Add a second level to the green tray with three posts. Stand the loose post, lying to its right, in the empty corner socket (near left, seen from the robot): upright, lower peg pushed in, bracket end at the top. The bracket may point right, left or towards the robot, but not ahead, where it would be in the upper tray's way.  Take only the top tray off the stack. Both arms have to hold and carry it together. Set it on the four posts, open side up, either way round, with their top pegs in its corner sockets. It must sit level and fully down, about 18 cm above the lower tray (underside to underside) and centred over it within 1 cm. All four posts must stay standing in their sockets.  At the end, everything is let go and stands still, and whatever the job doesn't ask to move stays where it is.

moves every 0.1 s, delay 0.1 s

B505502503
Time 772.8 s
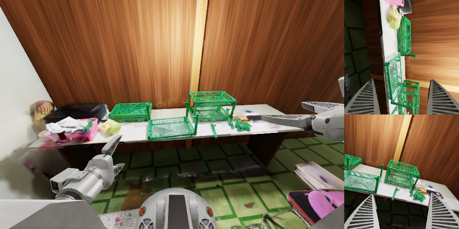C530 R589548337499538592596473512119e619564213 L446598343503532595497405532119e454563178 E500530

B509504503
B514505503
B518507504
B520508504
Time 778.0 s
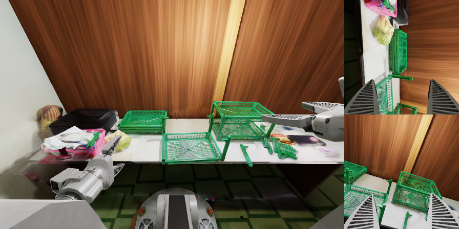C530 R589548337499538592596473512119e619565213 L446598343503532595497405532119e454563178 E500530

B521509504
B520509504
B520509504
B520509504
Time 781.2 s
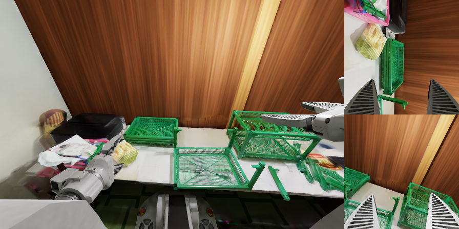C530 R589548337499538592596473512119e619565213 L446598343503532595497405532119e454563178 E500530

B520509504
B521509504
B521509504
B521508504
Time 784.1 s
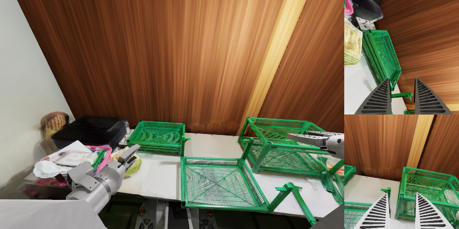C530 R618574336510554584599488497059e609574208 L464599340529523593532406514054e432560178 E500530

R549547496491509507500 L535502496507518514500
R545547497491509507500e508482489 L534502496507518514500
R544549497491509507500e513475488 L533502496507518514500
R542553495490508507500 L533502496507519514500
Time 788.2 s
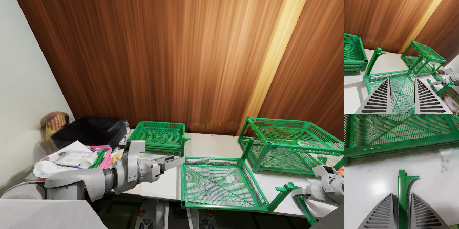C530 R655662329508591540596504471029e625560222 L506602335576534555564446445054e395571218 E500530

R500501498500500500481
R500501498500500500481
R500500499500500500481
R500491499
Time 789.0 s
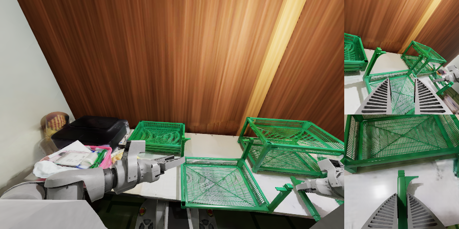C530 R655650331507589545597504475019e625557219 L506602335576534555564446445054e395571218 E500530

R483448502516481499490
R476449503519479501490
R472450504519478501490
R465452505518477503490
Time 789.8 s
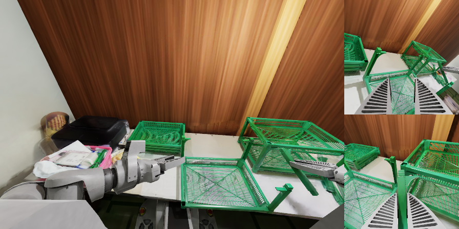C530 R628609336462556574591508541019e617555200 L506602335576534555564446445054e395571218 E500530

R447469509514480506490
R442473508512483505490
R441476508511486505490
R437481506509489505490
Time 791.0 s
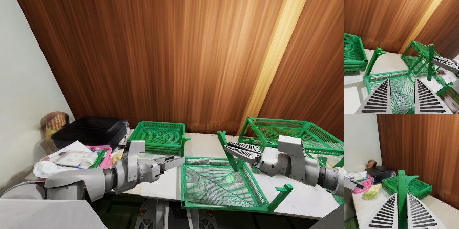C530 R553592343427521565567504574019e612565202 L506602335576534555564446445054e395571218 E500530

R438494504504497502490
R438494505503498503490
R438494505503498503490
R446493505504498502490
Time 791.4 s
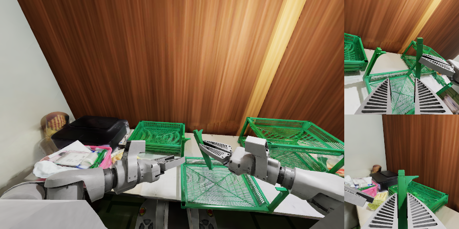C530 R527592345424515564565505576019e611570206 L506602335576534555564446445054e395571218 E500530

R455493506504498501490
R469494505503498500490
R481495504
R491498503
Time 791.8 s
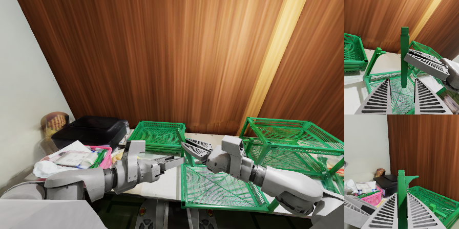C530 R511590346423511562563503578019e610575212 L506602335576534555564446445054e395571218 E500530

R497499501
hold
hold
hold
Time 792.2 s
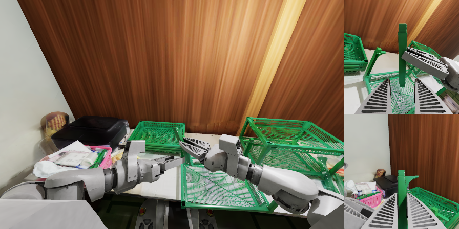C530 R509589346422511562563503578019e610576214 L506602335576534555564446445054e395571218 E500530

hold
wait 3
L506503505500500500493
L513507510500499500493
L518510519
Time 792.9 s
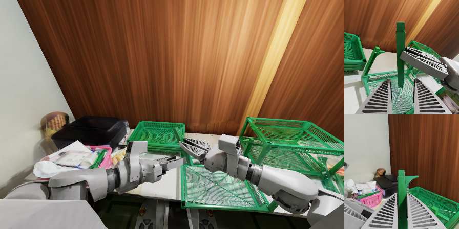C530 R509590346422512562563502578019e610576214 L509603335576535555564446445050e396573221 E500530

L521510525
L515506523
L510503518
L504501510
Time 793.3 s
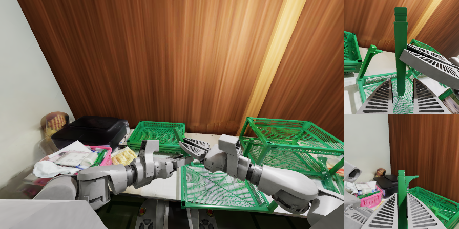C530 R509590346422512562563502578019e610576214 L517608341576535555564446445048e399580230 E500530

L499499506
L498500504
L498500503
L498501502
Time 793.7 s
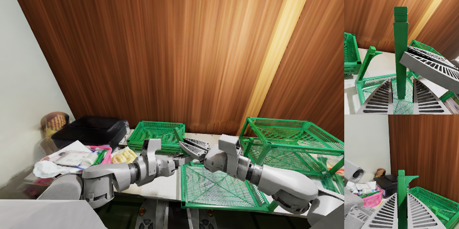C530 R509590346422512562563502578019e610576214 L518607343576534555564446445048e400581232 E500530

L499501502
hold
hold
hold
L500500500500500499460
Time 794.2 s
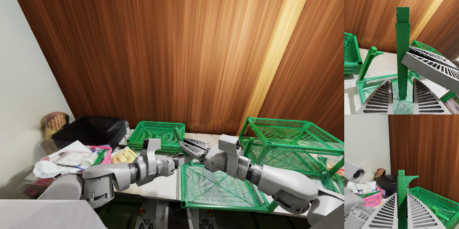C530 R509590346422512562563502578019e610576214 L517608344576534556565446445048e400582232 E500530

L500500500500500499460
L500500499500500500473
L500500499500500500479
L500500499500500500479
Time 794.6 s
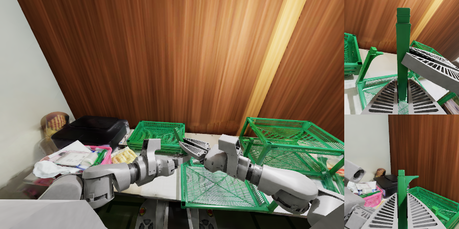C530 R509590346422512562563502578019e610576214 L518608344576534556564446445021e400582232 E500530

L500500499500500500479
R500500501500500501540
R500500501500500501540
R501499501500500501533
R500499499500500500508
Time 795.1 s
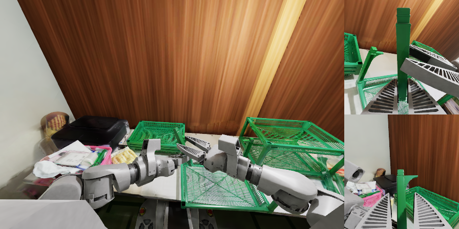C530 R509590347422512562563503578055e610576214 L517608344576534556564446446021e400581231 E500530

hold
hold
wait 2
R507499495
R512498490
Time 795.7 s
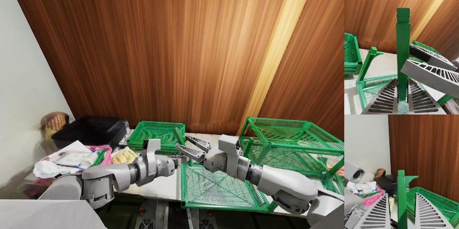C530 R510590346423512562563502578059e610575213 L517608344576534556564446446021e400581232 E500530

R521501477 L500503496502504501490
R531503469499498500500 L499506492504508502490
R530519466496496497531 L496513487508514504490
R525531467494494494531 L496518480511519506490
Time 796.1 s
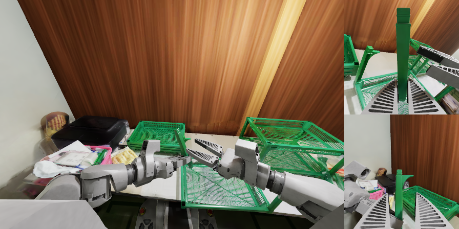C530 R520590338421513561561501579066e610568204 L518609341580532550560450437021e396578233 E500530

R522536471494493492516 L494521477512522507490
R520538473494492492500 L495521476512523506490
R519538473494492492500 L495520478512522507490
R519538474494492491500 L494518479513522507490
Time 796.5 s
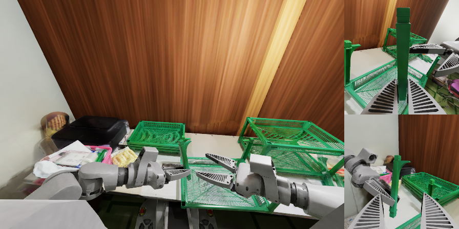C530 R529604326418526551553501585089e612561200 L517616331590533528539467414021e388568240 E500530

R519538474494492491500 L494517479514523506490
R519538474495492491500 L494517480514522506490
R517534476495492492500 L494518484513520506490
R516530478496493493500 L495520485512519505490
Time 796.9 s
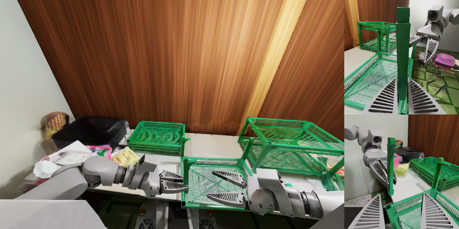C530 R537619315417540539543503590089e615558200 L515624320593538504510486401021e386564250 E500530

R512522484497495495500 L496525494508512503490
R507514490498496496500 L498529501504506502490
R503507495499497498500 L500524502
R501503498e496505499 L500517504
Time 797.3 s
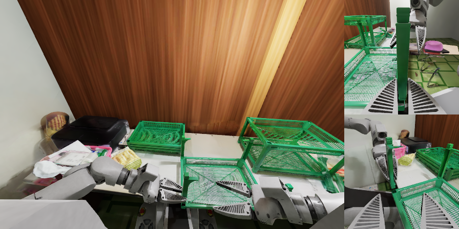C530 R542627310418547532538503593089e617556202 L514636317590542493495495400021e388567256 E500530

Re495505497 L500509502
L501502501
R498501498
R498501498
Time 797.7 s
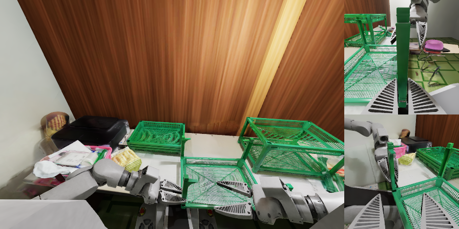C530 R542627310417547531537503593089e616558202 L514639317591542493495496400021e389569256 E500530

R499501498
R499500499
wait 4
L499501500
L499502500
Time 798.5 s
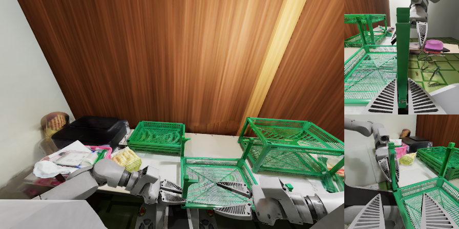C530 R542627310417547531537504593089e616558202 L514639317591542493495496400021e389569256 E500530

L500504499
L500504499
L500504500
L500505500
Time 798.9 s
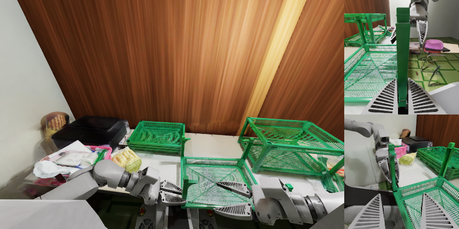C530 R542627309417547531537504593089e616558202 L514640317591542493495496400021e389570256 E500530

L500504500
L500504500
L500503500
hold
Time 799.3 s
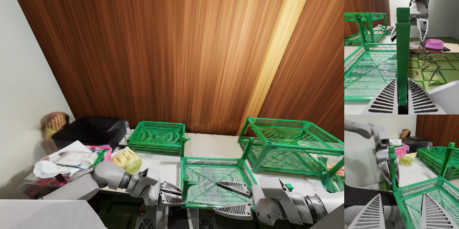C530 R542627309417547531537504593089e616558202 L514642317591542494495496400021e390571256 E500530

hold
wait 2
L500503499
L500506499
L500507499
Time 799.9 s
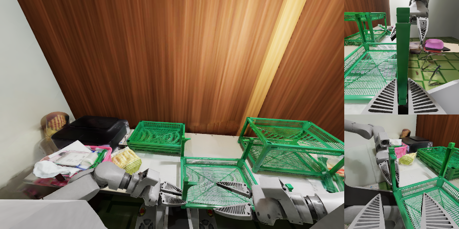C530 R542627309417547531537504593089e616558202 L514643317591542493495496400021e390571257 E500530

L500507500
L500504500
hold
L499500500500500499534
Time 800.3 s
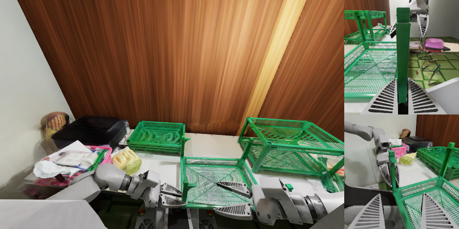C530 R542627309417547531537504593089e616558202 L514645317591542493495496400021e391572257 E500530

L499500500500500499534
L500500500500500500527
L501499500500500500506
L500500500
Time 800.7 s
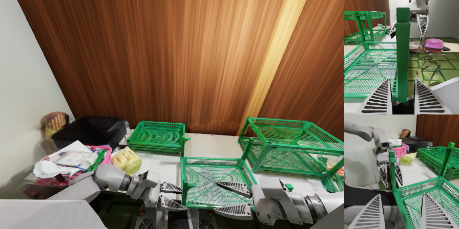C530 R542627309417547531537504593089e616558202 L514645317591541493494496400053e391572257 E500530

hold
hold
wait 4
R501492502499503499471 L492496500
R502483505499505499471 L484492501
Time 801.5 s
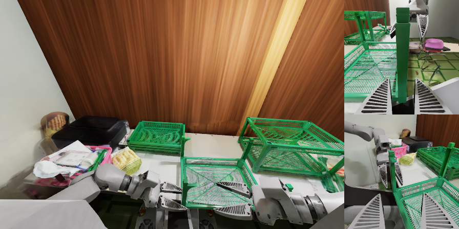C530 R542626310418547531537504593081e616557201 L513645317591541494495496400054e390571256 E500530

R505465508496511498488 L468484503499498501488
R507452511495515497500 L456477507499496501488
R502451514493517497500e486498482 L455477516497489504494
R500452522492519497500e493514500 L459477525494482506500
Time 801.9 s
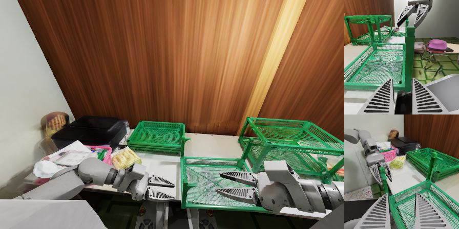C530 R543610315425552542552506585059e615553197 L499636323591542501502497400041e384561253 E500530

R495459540493521496483 L462480527492479506500
R490472549493521495483 L464482526492478506500
R486482555494518494494 L465484527492478506500
R485486564495518492500e549469617 L466486527491478506500
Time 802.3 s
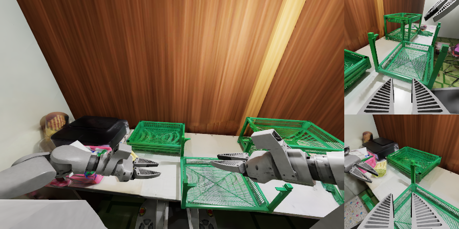C530 R541596330441559555574514566040e620559210 L482623341583550526534492406041e379545245 E500530

R482492571493520492500e544437628 L466486534492478506500e500500488
R480494578491523491500e530428640 L466486538493479505500e501505499
R496502564492521492500e514453612 L466484548495479505500
R520499560496521490500e505471582 L480491530498489504500
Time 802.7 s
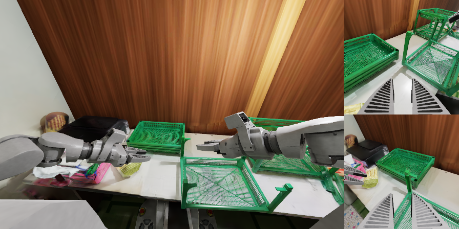C530 R530595347449564558583518553041e631553241 L467617356567559545563486423041e378543241 E500530

R513488558498517489500e489501596 L494495510
R500481570497519491500e483488608 L485496522498492502500
R490476584496521493500e479440626 L472496543496484504500
R488473576497520491500e479407623 L478493534499489504500e501505520
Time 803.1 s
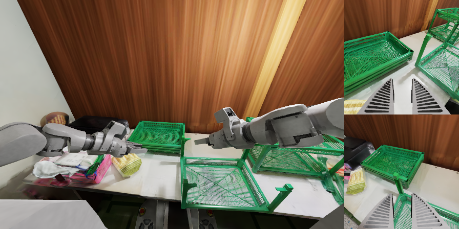C530 R530598358460570560590517540041e630551262 L461616365558563551573486433041e378543247 E500530

R486472590495525487500e461366643 L477489538500490504500e502507523
R488474605492530483500e438335655 L474498548498486503500
R496478619490535477500e414317661 L467492563499484505500
R511492632490539470500e397314657 L467490565500485505500
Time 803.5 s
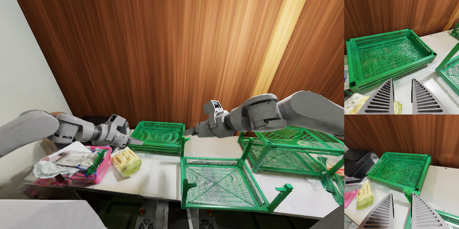C530 R515594368454567558589533533041e625552279 L451619381545569556585487449041e379545259 E500530

R530507644490542462500e382316647 L467486568501486504500
R555523651494542455500e381327627 L471490565500486503500
R578532658498541452500e380346604 L473491564499485503500
R598540662504539452500e389376580 L475494563499486503500
